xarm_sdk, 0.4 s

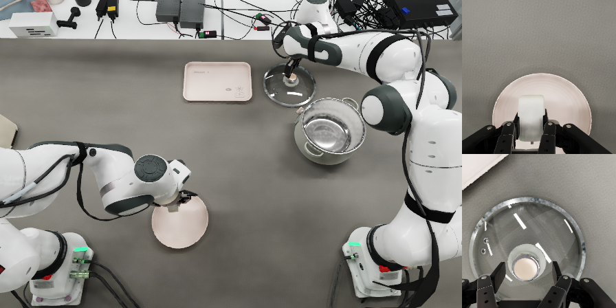R 734 -318 84, 2 0 -100, 81 -58 2, 70. L 150 159 94, 1 2 -100, 11 -99 -2, 32. Camera -77 -10 1032, 40 -3 -92, -2 -100 3
right.set_servo_cartesian([733.9, -317.8, 84.4, 179.0, -0.5, 54.4])
right.set_gripper_position(671)
left.set_servo_cartesian([150.0, 158.7, 94.2, -179.0, -0.6, 6.2])
left.set_gripper_position(308)

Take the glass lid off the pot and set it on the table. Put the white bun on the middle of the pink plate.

right.set_servo_cartesian([707.1, -333.5, 144.3, 180.0, 0.2, 63.2])
right.set_gripper_position(668)
left.set_servo_cartesian([121.9, 136.2, 66.2, -179.7, 0.0, 7.1])
